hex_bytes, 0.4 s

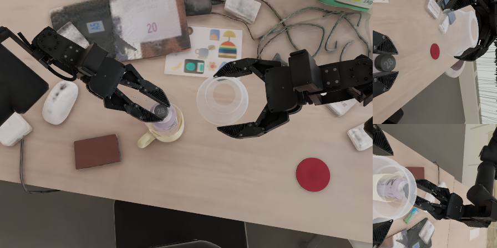R 53 558 139, -86 50 -5, -6 0 100, 95. L -55 620 134, 79 47 -39, -45 0 -90, 30. Camera 807, 0 99 17, 100 0 0

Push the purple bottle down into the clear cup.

80F8018A98008177F24448507FF76D8008008009A9
